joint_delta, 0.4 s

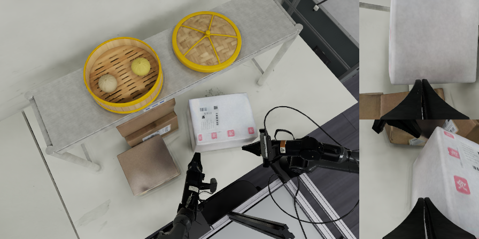R joints 40 34 -14 22 19 -56, 144 -136 156, 53 65 -55, 84 -35 41, 0. L joints -64 84 -14 -26 -51 95, 216 36 127, 70 -64 -30, -29 12 -95, 0. Camera 114 180 1099, 26 -16 -95, -52 -86 0

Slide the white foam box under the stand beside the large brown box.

R459474549524541443500 L470591507514428453500
